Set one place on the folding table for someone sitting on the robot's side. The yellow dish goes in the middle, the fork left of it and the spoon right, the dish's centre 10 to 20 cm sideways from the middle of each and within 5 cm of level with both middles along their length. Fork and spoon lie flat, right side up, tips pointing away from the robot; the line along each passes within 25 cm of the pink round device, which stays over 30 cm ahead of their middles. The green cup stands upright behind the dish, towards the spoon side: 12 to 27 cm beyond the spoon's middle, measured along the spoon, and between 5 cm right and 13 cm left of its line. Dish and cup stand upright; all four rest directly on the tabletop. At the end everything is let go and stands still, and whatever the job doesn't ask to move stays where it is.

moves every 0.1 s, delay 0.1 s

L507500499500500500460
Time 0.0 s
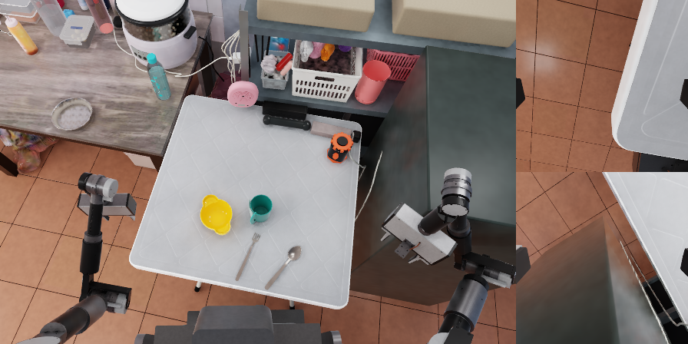C564 R597751310495600496426499567082e644751303 L382806348499600499600501503082e378787280

L513502496500501500460
L528502493500503499474
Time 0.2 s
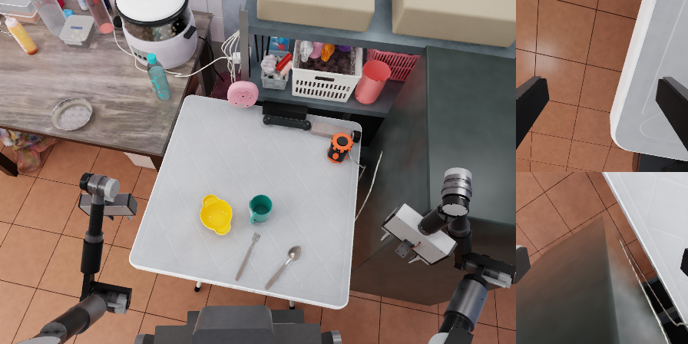C564 R597751310495600496426499567082e644751303 L383806348499600499600501503051e379788280

L541502491501504499485
L552503490502505500495
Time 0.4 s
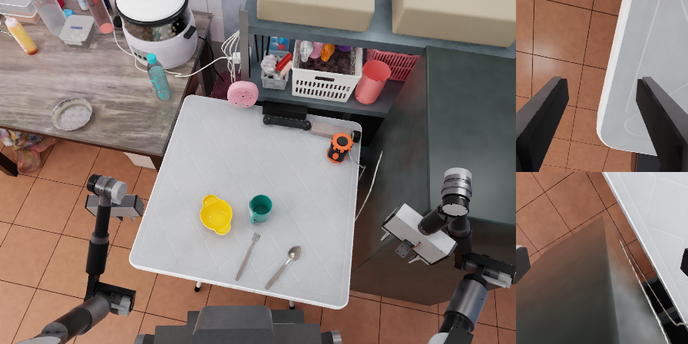C564 R597751310495600496426499567082e644751303 L390806347499600500600501501034e383788280

L559503488501506500500
L562503487501507499500
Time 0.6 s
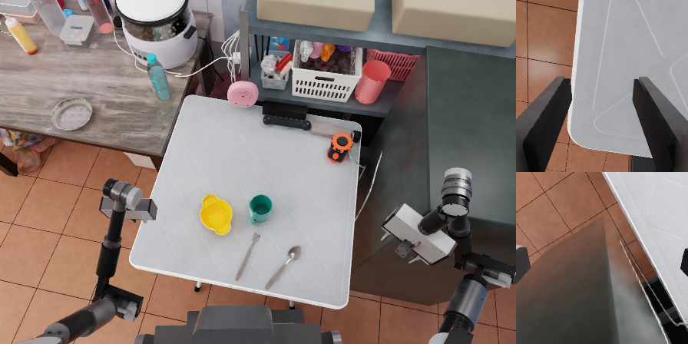C564 R597751310495600496426499567082e644751303 L402806345498600502600502497031e389790279

L561503487502508499500
L560503486502508499500
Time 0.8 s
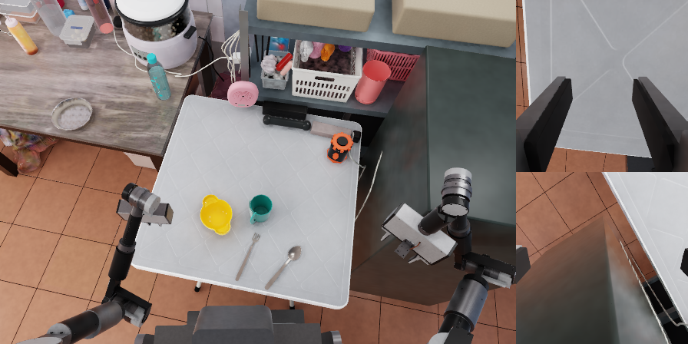C564 R597751310495600496426499567082e644751303 L415807343499600503600502492031e396791278

L561503487502508499500
L561503487502508499500
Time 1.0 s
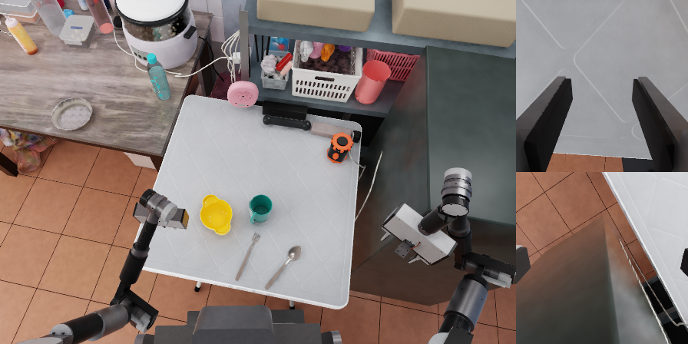C564 R597751310495600496426499567082e644751303 L428807341499600505599502487031e402791277

L560502487502509498500
L560502487502509498500e513496504
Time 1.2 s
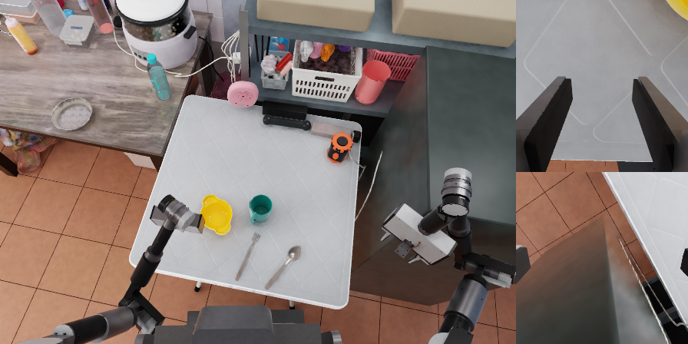C564 R597751310495600496426499567082e644751303 L442807339500600508598501481031e408791276

L560503487502508499500e511494509
L558503488502508500500
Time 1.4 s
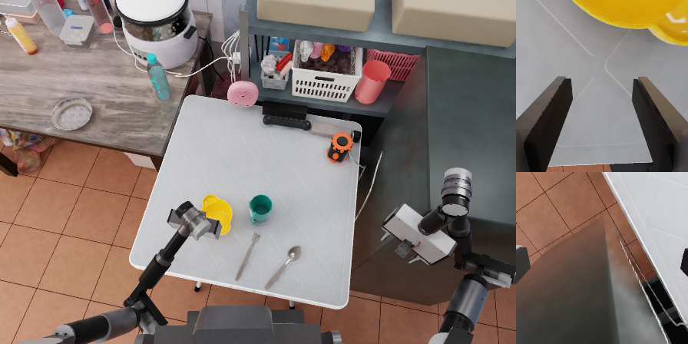C564 R597751310495600496426499567082e644751303 L455808336502600509597500475031e412790276

L559503487501508499500
L560506487501507499500e520491507
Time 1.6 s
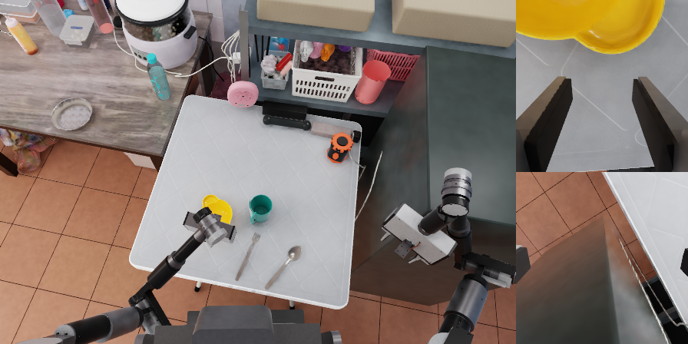C564 R597751310495600496426499567082e644751303 L468809334502599511595501470031e416789278

L559510488501506499500e517490509
L546518491502505500500
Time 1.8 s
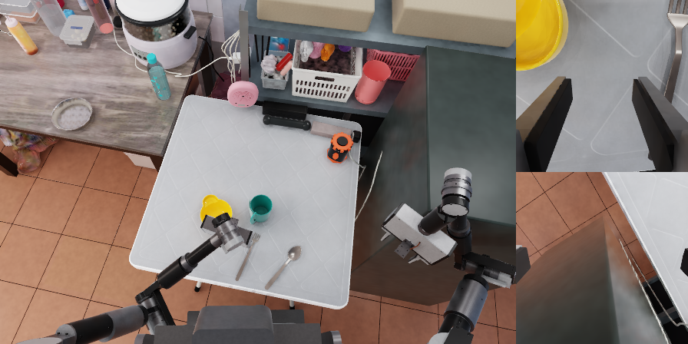C564 R597751310495600496426499567082e644751303 L481810332504599512594500466031e420787279

L535526492501504500500
L518523494
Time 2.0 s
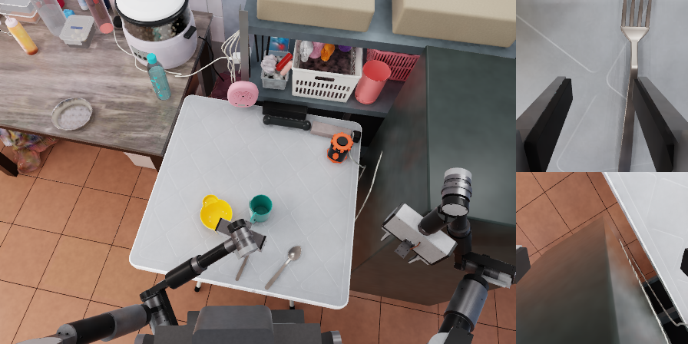C564 R597751310495600496426499567082e644751303 L491814331505599514593501462031e423785279

L504518497e492502501
L500510498e492501503
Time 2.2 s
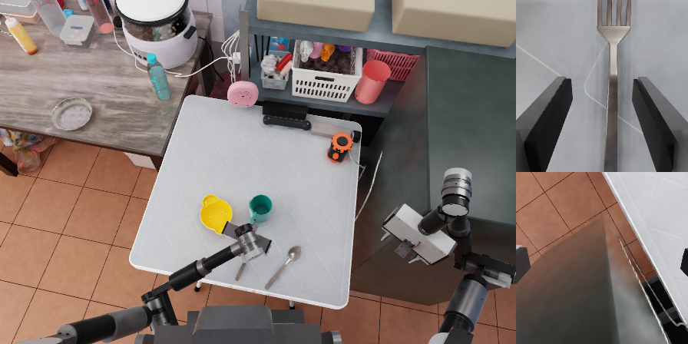C564 R597751310495600496426499567082e644751303 L494819330505599513592501461031e424786279

L499503499
hold
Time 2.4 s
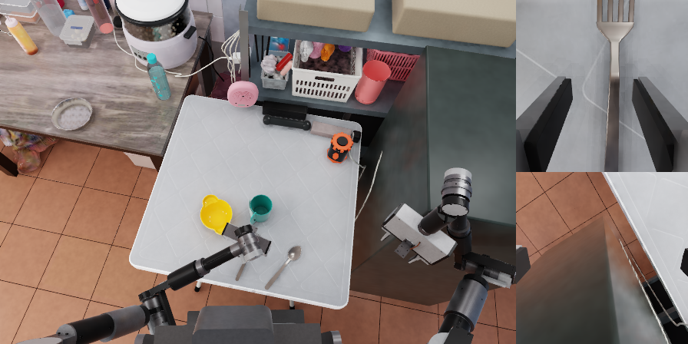C564 R597751310495600496426499567082e644751303 L494821330504599513592501461031e422786279

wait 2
L500502498
L500502498
L500502499
L500503499
L500503499
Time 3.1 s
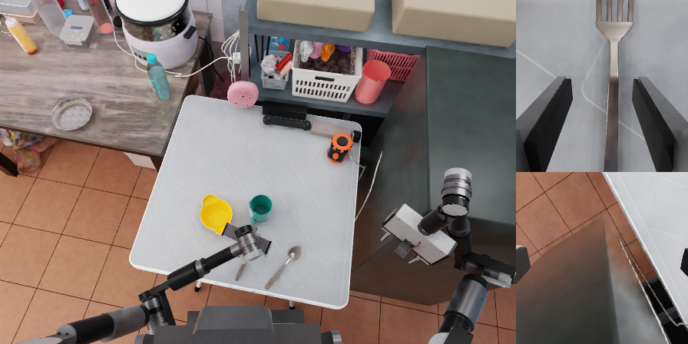C564 R597751310495600496426499567082e644751303 L494821330505599513592501461031e422786279

L500502499
L501502498
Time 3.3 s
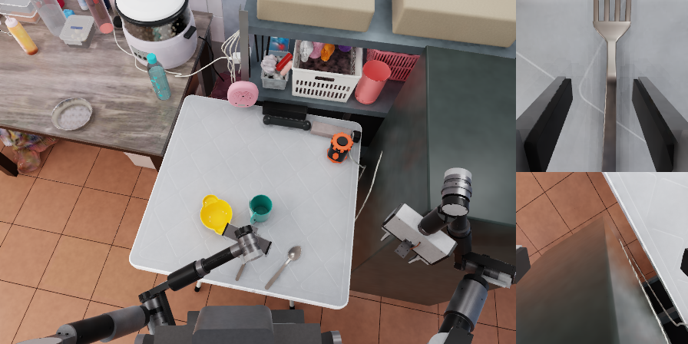C564 R597751310495600496426499567082e644751303 L494821330505599513592500461031e422786279

L500503498
Le496499504
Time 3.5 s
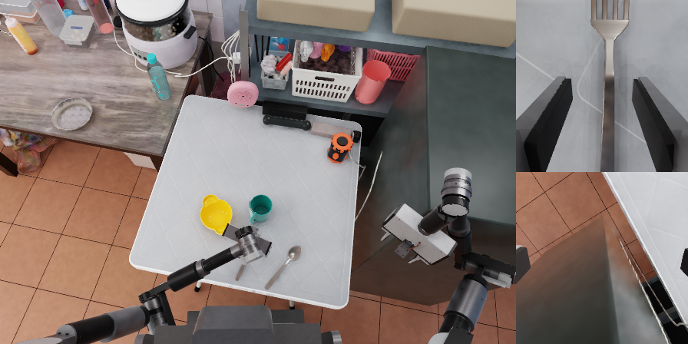C564 R597751310495600496426499567082e644751303 L494822330505599513592501461031e422786279

L500501500e496499504
L500502500
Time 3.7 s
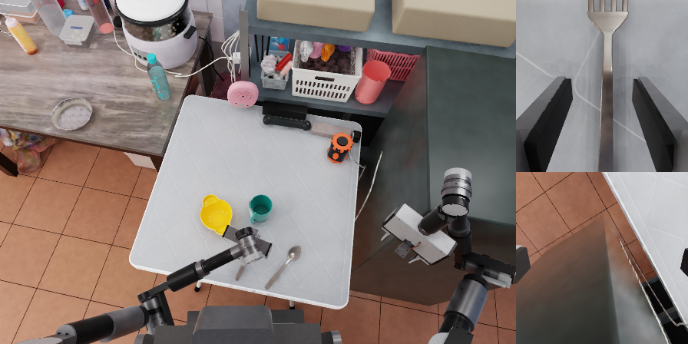C564 R597751310495600496426499567082e644751303 L494823329505599512592500461031e421786279

L500502498
L500502498
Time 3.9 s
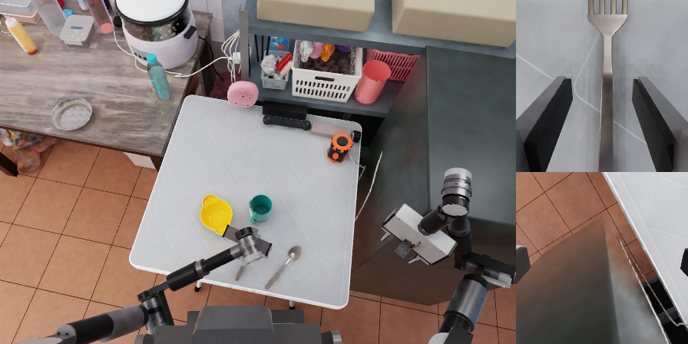C564 R597751310495600496426499567082e644751303 L494823329505599513592500461031e421786279

L500502499
L500502499
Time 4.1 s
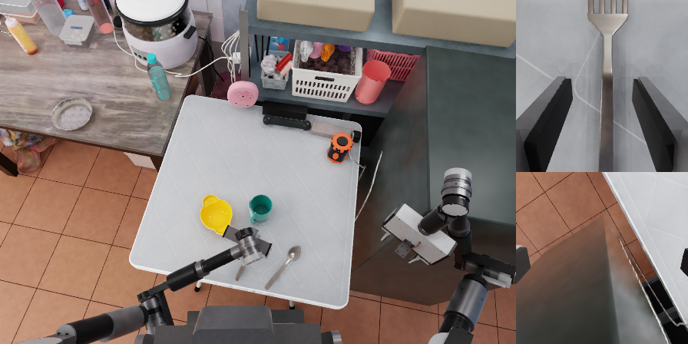C564 R597751310495600496426499567082e644751303 L494823329505599513592501461031e421786279

L500502499
L501503498
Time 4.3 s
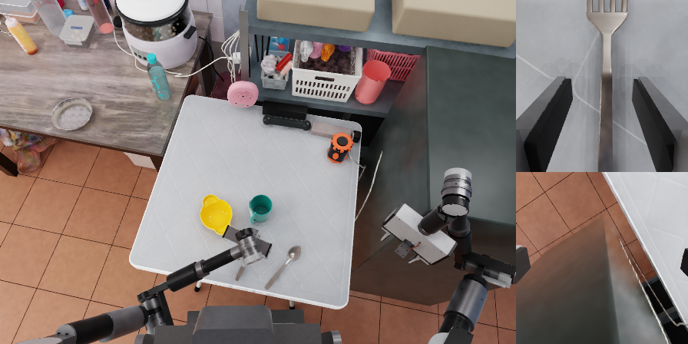C564 R597751310495600496426499567082e644751303 L494823329505599513592501461031e421787279

L501502498
L500502499
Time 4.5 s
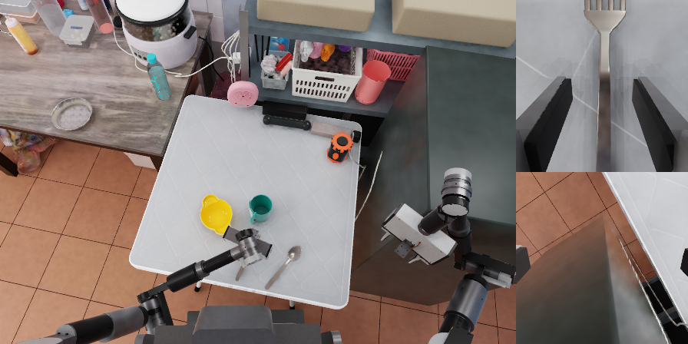C564 R597751310495600496426499567082e644751303 L495824328505599513592501461031e421787279

L500502499
L500502499
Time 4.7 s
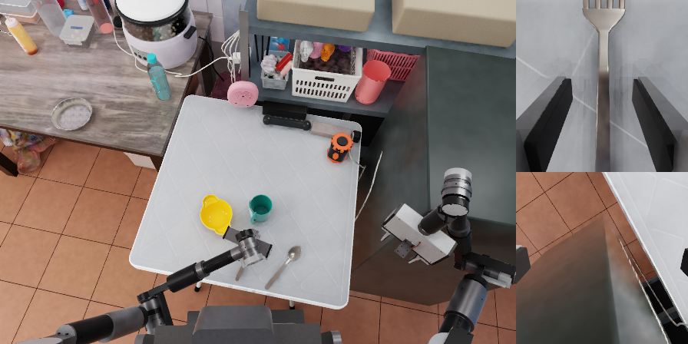C564 R597751310495600496426499567082e644751303 L495824328505599513592500461031e421787278

L500502499
L500502499
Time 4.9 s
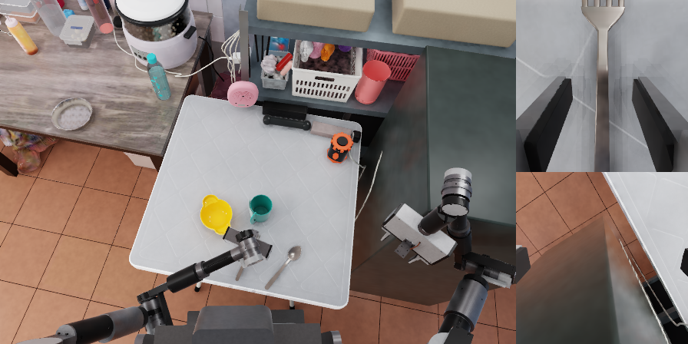C564 R597751310495600496426499567082e644751303 L495824328505599513592500461031e421787278

L500503499
L500503499
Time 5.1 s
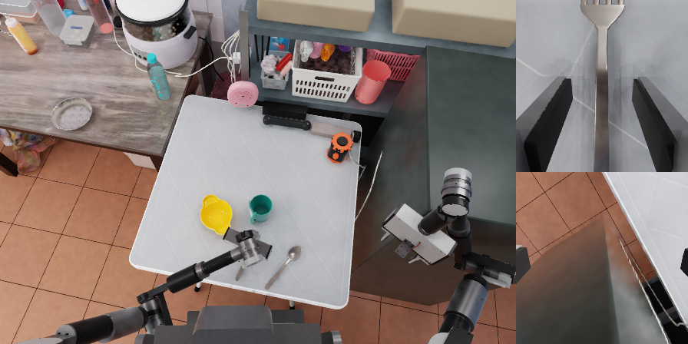C564 R597751310495600496426499567082e644751303 L495825328505599513592500461031e420787278

L500502499
L500502499
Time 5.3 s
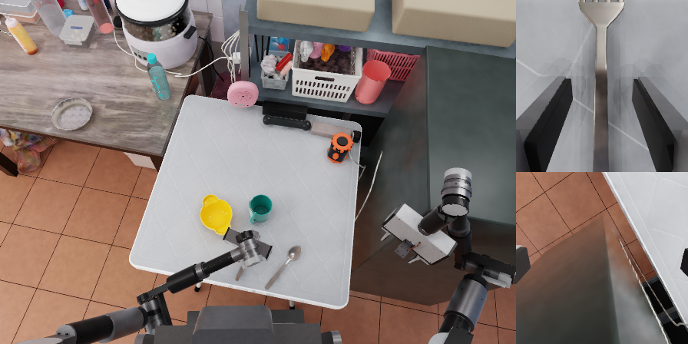C564 R597751310495600496426499567082e644751303 L495825328505599513592500461031e420787278

L500502499
L500503499
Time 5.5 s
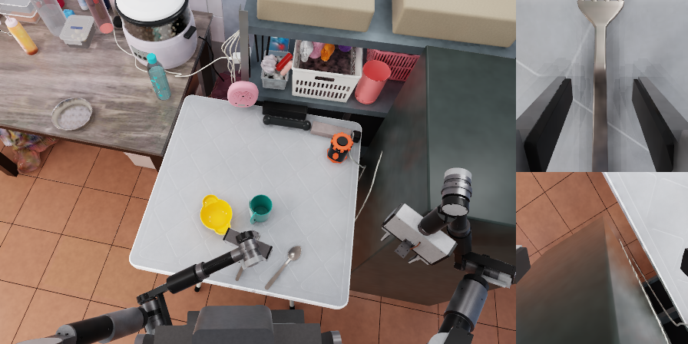C564 R597751310495600496426499567082e644751303 L495826327505599513592500461031e420787278

L500503500
L500503500
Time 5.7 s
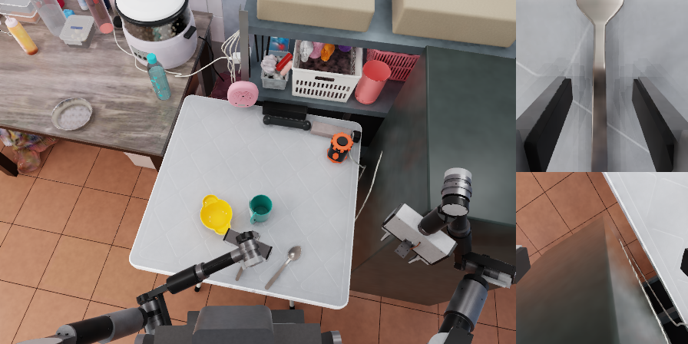C564 R597751310495600496426499567082e644751303 L495826327505599513592500461031e420788277

hold
hold
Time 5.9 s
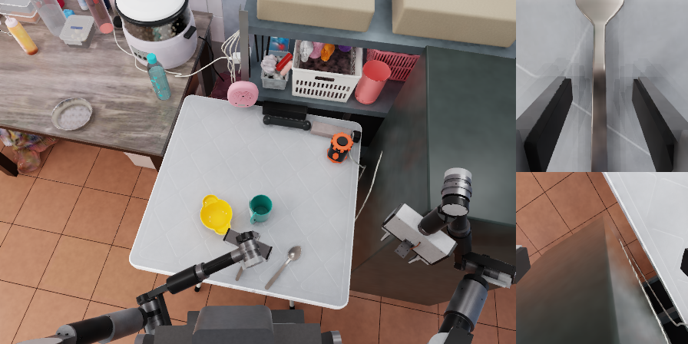C564 R597751310495600496426499567082e644751303 L495827327505599513592500461031e420788277

L500502500e502502495
L500502500e502502494
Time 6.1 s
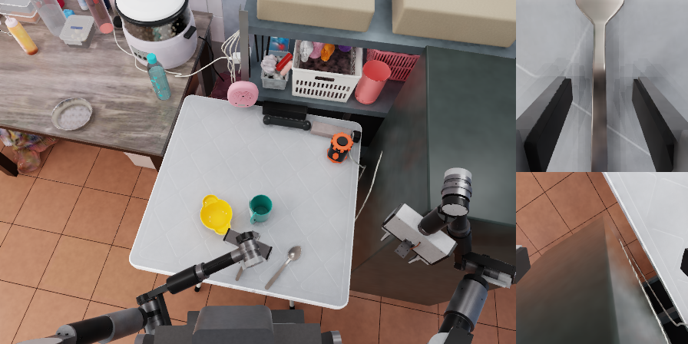C564 R597751310495600496426499567082e644751303 L495827327505599513592501461031e420788277

L500503499
L500502499
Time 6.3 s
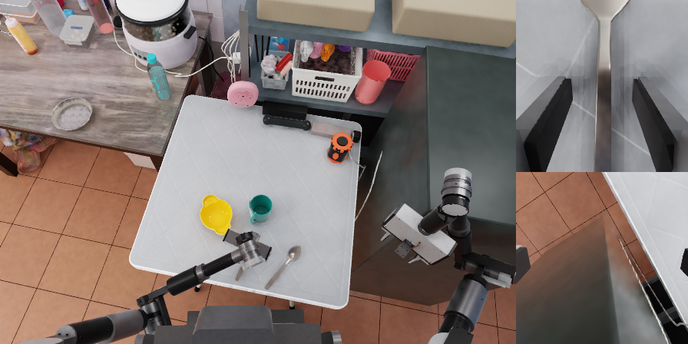C564 R597751310495600496426499567082e644751303 L494828327504599513592501461031e420788276

L500502500
L500502500
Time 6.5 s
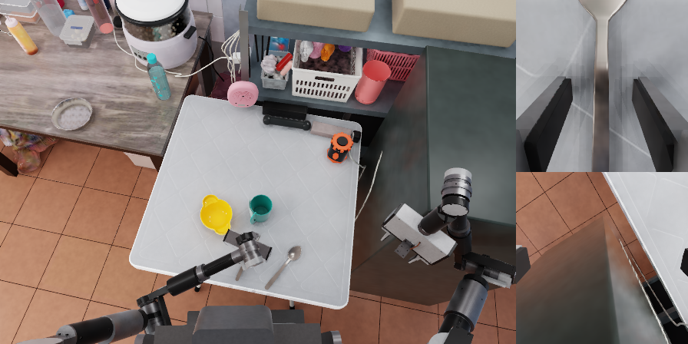C564 R597751310495600496426499567082e644751303 L495828327505599513592501461031e420788276

L500502500
hold
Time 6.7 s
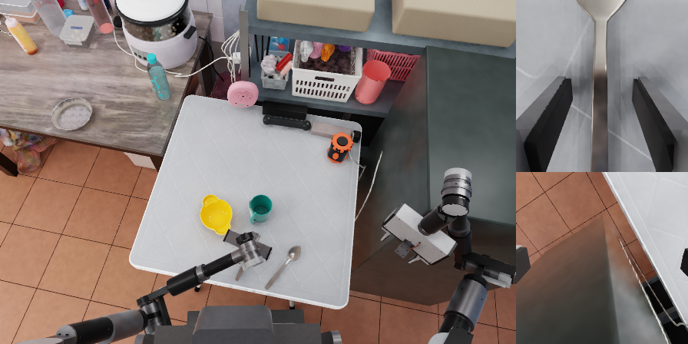C564 R597751310495600496426499567082e644751303 L495828327505599513592501461031e420788276

L500502500
L500503500
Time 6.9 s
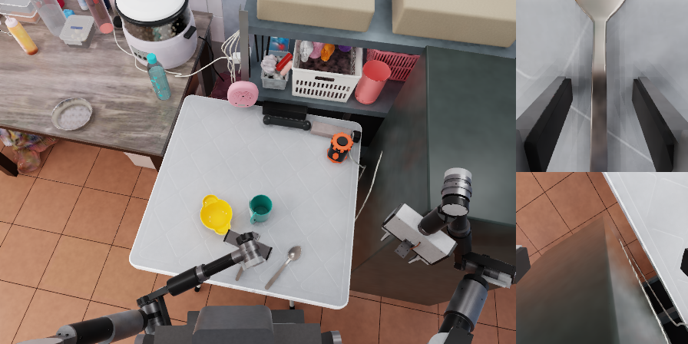C564 R597751310495600496426499567082e644751303 L495829327505599513592501461031e420788276

L500502500
L500502500
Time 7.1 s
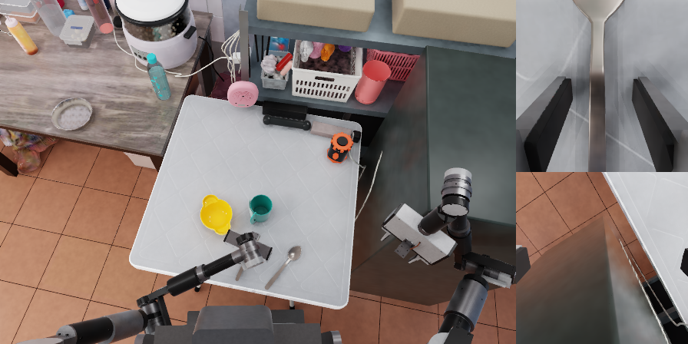C564 R597751310495600496426499567082e644751303 L495829327505599513592500461031e420788276

L500502499
L500500500
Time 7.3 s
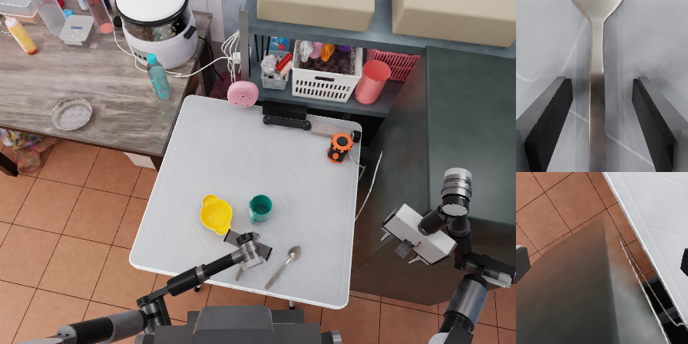C564 R597751310495600496426499567082e644751303 L495829327505599513592501461031e420788276

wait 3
L500500499
L500499499
L500499500500500500469
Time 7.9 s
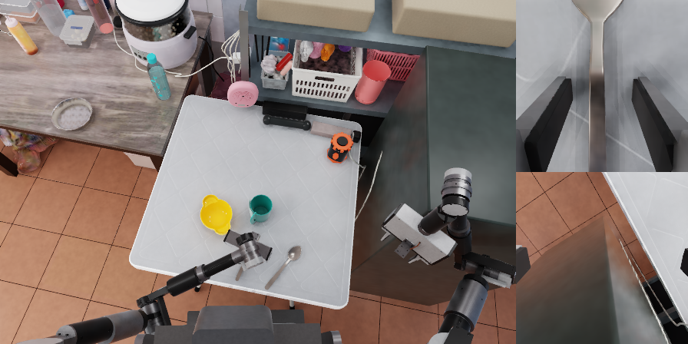C564 R597751310495600496426499567082e644751303 L495829327505599513592500461031e420788276

L500499500500500500469
L500500500500500500494
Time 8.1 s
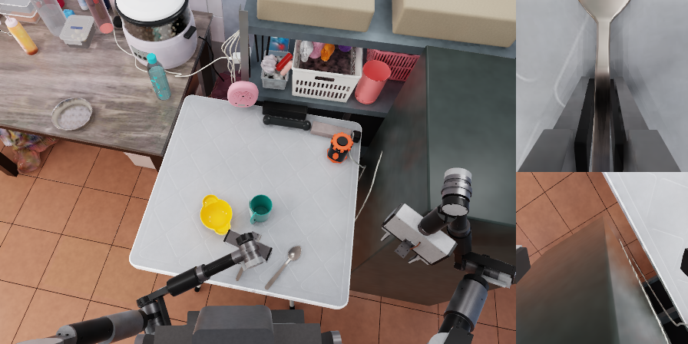C564 R597751310495600496426499567082e644751303 L495829327505599513592500461007e420788276

L500500500500500500494
L500500500500500500494
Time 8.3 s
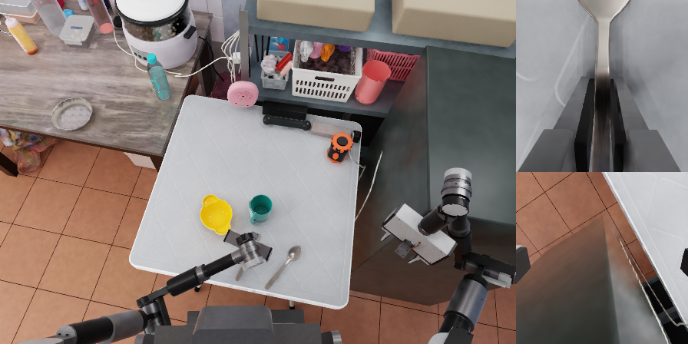C564 R597751310495600496426499567082e644751303 L495829327505599513592501461007e420788276

L500490500
L500481500
L501478500
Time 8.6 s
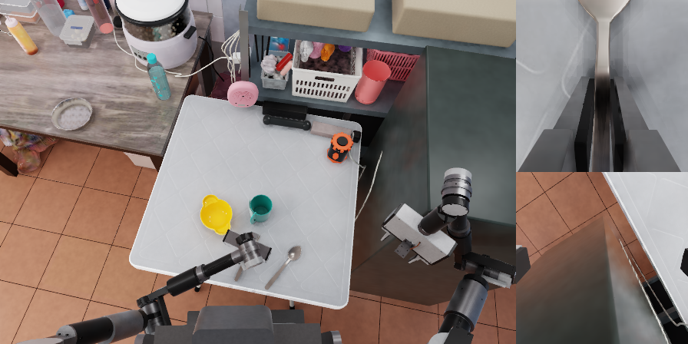C564 R597751310495600496426499567082e644751303 L494827327504599513592501461007e421788276

L501478500
L501488500
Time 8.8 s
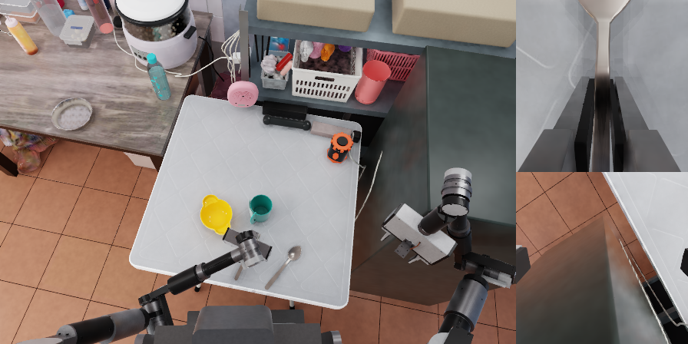C564 R597751310495600496426499567082e644751303 L494822327504599513592501461007e422787277

L501497501
hold
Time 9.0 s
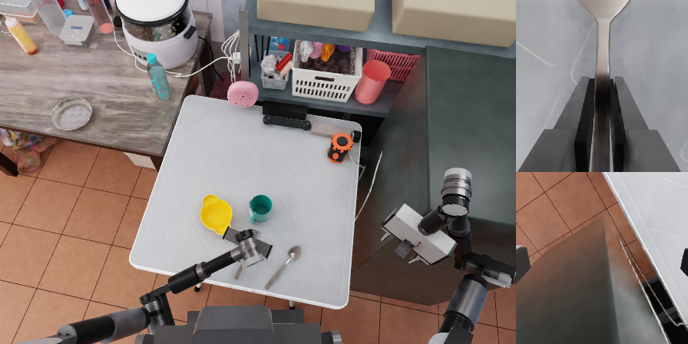C564 R597751310495600496426499567082e644751303 L494820327505599513592501461007e423787277

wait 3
L500492500
L500484500500499500494
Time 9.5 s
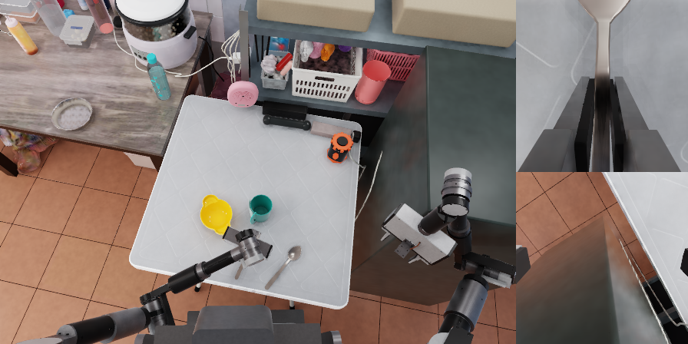C564 R597751310495600496426499567082e644751303 L494820327504599513592501461007e423786278

L494468503500498499494
L487454504500497499494
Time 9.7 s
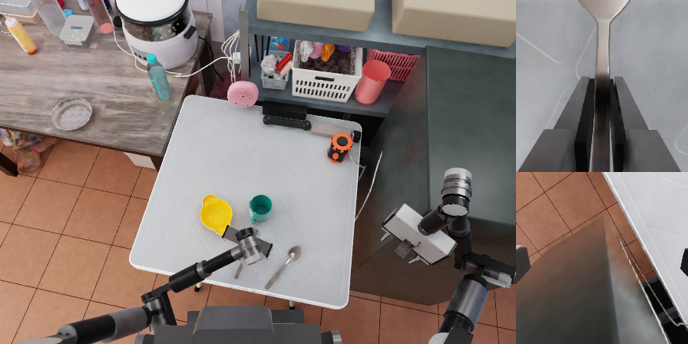C564 R597751310495600496426499567082e644751303 L494815327504599513592501462007e424785279

L467464512501496500494
L449478518501496500494e466500519
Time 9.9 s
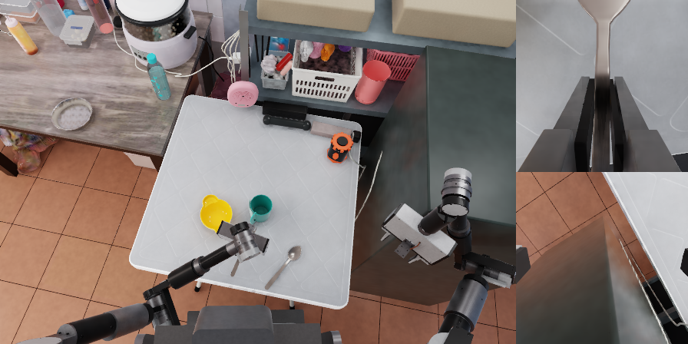C564 R597751310495600496426499567082e644751303 L489805328504599513593501464007e424784281

L441495522500495500494e453504517
L439507526501494500494
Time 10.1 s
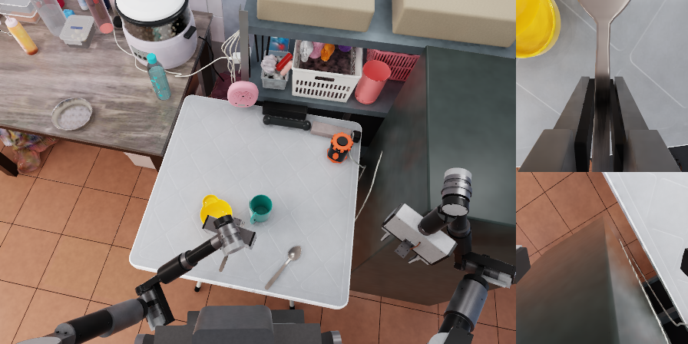C564 R597751310495600496426499567082e644751303 L478802332504599513595500467007e417784285

L441511530500494500494
L444511535500494500494
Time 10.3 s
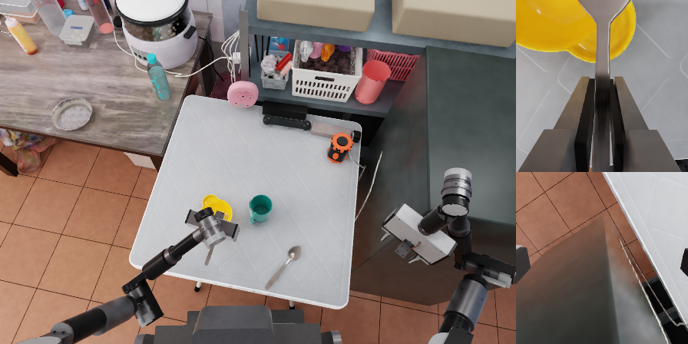C564 R597751310495600496426499567082e644751303 L464804337504599514596500472007e407785286

L449510541500494500494
L452510545500494500494
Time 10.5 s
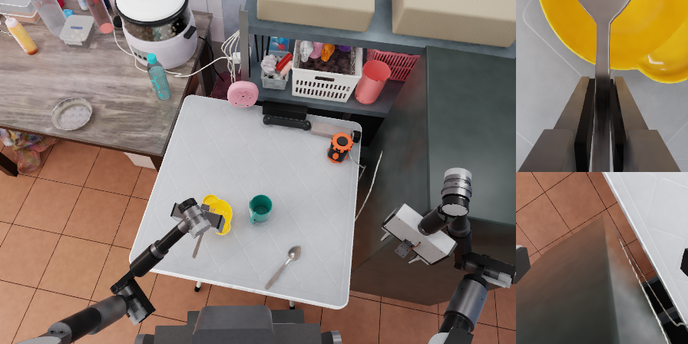C564 R597751310495600496426499567082e644751303 L453806345503599513597500476007e399786287

L456517547500495501494e469491512
L460524547500495501494
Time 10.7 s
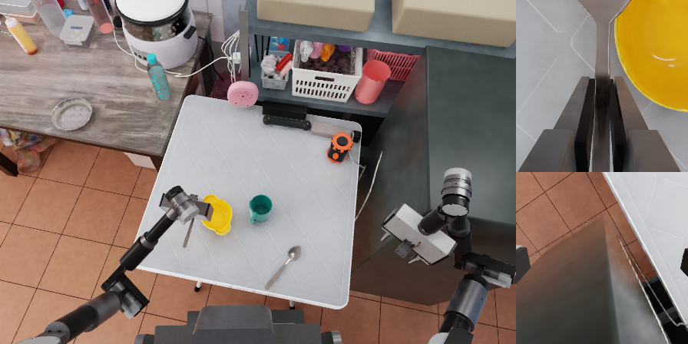C564 R597751310495600496426499567082e644751303 L443809355503599514598500480007e392784289

L470533533500496500494
L481541520500497500494
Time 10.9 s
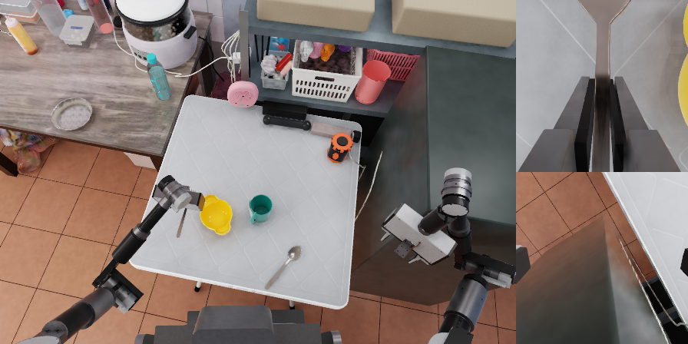C564 R597751310495600496426499567082e644751303 L435815364502599514599500483007e387783290

L490533508
L496521501
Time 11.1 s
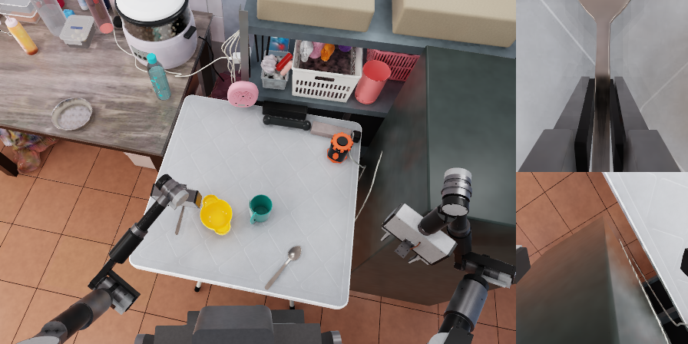C564 R597751310495600496426499567082e644751303 L432823368502599514599500485007e385783289

L499513500
L500509499
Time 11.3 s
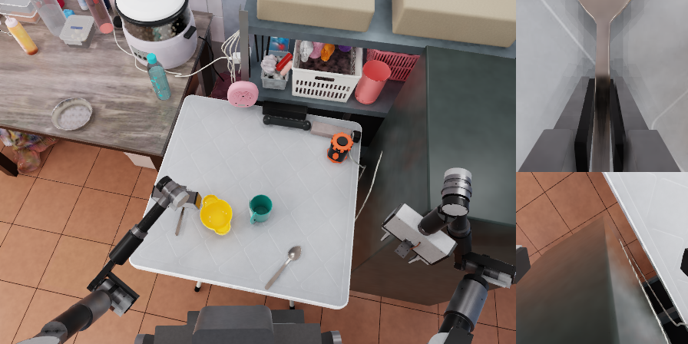C564 R597751310495600496426499567082e644751303 L432827368502599514599500485007e384784288

L500505499500500500524
L500501500500500500524
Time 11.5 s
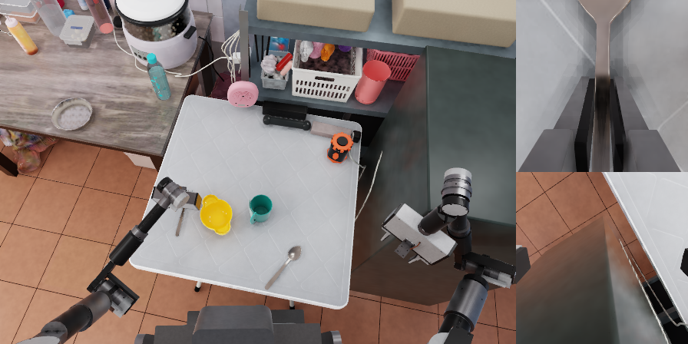C564 R597751310495600496426499567082e644751303 L432828368502599514599500485015e384784287

L500500500500500501507
hold
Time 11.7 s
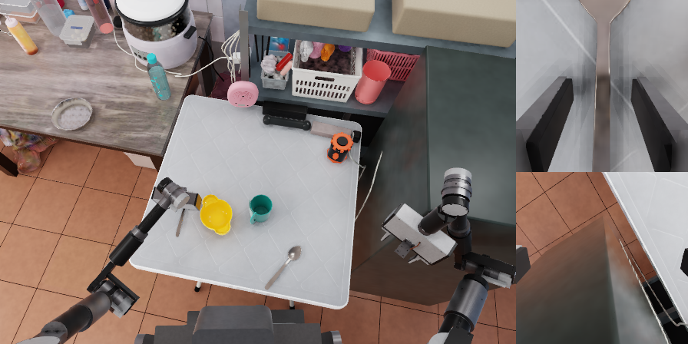C564 R597751310495600496426499567082e644751303 L431829368502599514599500485030e384785287

hold
hold
